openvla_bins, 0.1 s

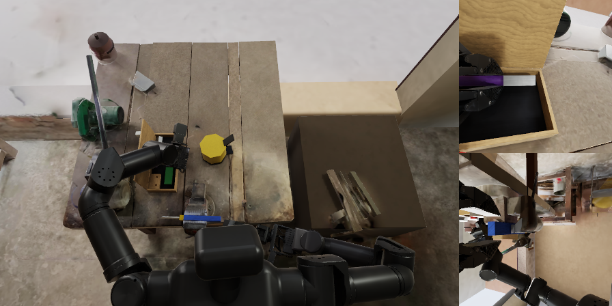R -12 270 1101, -96 -25 12, -1 -42 -91, 43. L -322 -4 1314, -55 -6 83, 80 23 55, 18. Camera 1265, 0 -41 -91

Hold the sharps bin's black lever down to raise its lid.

128 128 128 128 128 128 108 128 128 128 128 128 128 74
